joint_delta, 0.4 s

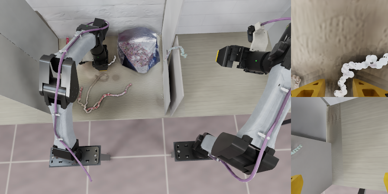R joints -32 80 94 -84 -33 -20, 274 -329 291, 52 31 -79, -1 -93 -37, 93. L joints -15 130 101 -62 0 -107, 414 148 13, -1 0 -100, 100 4 -1, 27. Camera -28 -31 878, 30 -2 -95, -5 -100 0

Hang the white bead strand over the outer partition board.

L503517511507500508473
